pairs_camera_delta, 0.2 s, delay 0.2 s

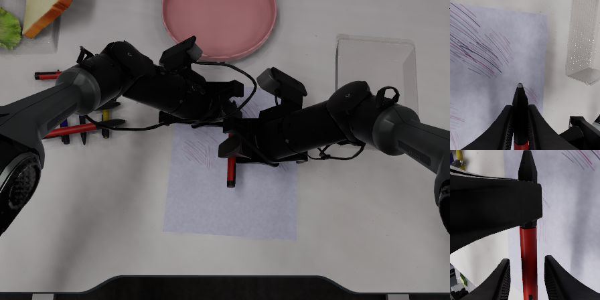R 13 3 859, -70 22 68, 71 28 64, 29. L 10 -52 882, 69 24 68, 72 -22 -65, 12. Camera 864, 0 -37 -93

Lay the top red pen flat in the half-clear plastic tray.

R: position x=+0 y=+2 z=+2 rotation rx=-0.1 ry=+0.2 rz=+0.0 grip=-1 | L: position x=-1 y=+0 z=+1 rotation rx=-0.1 ry=+0.0 rz=-0.1 grip=-12
